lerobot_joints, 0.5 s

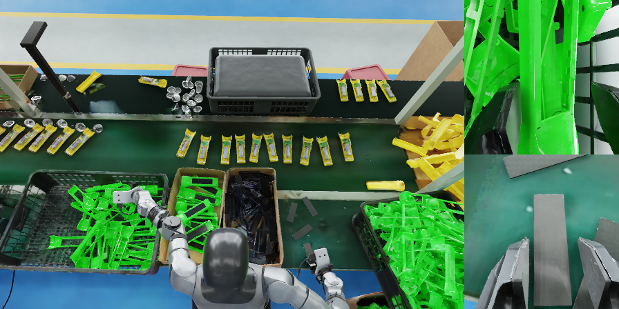R joints 39 -63 9 8 54 -21 23, 134 -331 10, 71 19 -68, 25 -97 0, 39. L joints -70 29 90 50 1 25 28, 370 447 69, 46 58 -67, 81 3 59, 53. Camera -97 0 1197, 51 1 -86, 3 -100 1
{"right_j1.pos": 38.9, "right_j2.pos": -62.9, "right_j3.pos": 8.7, "right_j4.pos": 8.2, "right_j5.pos": 54.3, "right_j6.pos": -20.5, "right_j7.pos": 22.5, "right_grip.pos": 49, "left_j1.pos": -70.4, "left_j2.pos": 28.9, "left_j3.pos": 89.7, "left_j4.pos": 49.6, "left_j5.pos": 1.2, "left_j6.pos": 24.6, "left_j7.pos": 28.3, "left_grip.pos": 67}

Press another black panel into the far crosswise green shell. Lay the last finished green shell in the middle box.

{"right_j1.pos": 38.2, "right_j2.pos": -62.7, "right_j3.pos": 10.0, "right_j4.pos": 8.9, "right_j5.pos": 53.6, "right_j6.pos": -19.9, "right_j7.pos": 22.7, "right_grip.pos": 0, "left_j1.pos": -69.8, "left_j2.pos": 29.1, "left_j3.pos": 90.3, "left_j4.pos": 49.4, "left_j5.pos": 1.2, "left_j6.pos": 24.8, "left_j7.pos": 28.0, "left_grip.pos": 0}
